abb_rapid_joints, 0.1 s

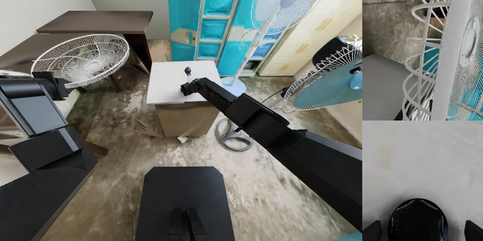R joints -46 10 53 -57 -40 -1 37, 733 -14 17, 61 40 -68, 55 -83 0, 69. L joints 26 -27 26 95 57 68 -66, 584 510 170, 79 0 -61, 61 1 79, 15. Torso joints 140. Base. Camera 220 24 486, 50 -1 -87, -1 -100 0
T_ROB_R: MoveAbsJ [-45.7,9.8,53.1,-56.9,-40.3,-1.2,37.4], vmax, fine, tool0;
T_ROB_R: g_MoveTo 69.2;
T_ROB_L: MoveAbsJ [25.9,-27.3,26.2,94.7,56.9,67.6,-66.4], vmax, fine, tool0;
T_ROB_L: g_MoveTo 14.7;
Set_torso [140.0];
Set_base [0.0,0.0,0.0];

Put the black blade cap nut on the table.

T_ROB_R: MoveAbsJ [-45.0,11.9,52.6,-62.0,-40.3,-3.2,41.0], vmax, fine, tool0;
T_ROB_R: g_MoveTo 69.6;
T_ROB_L: g_MoveTo 0.0;
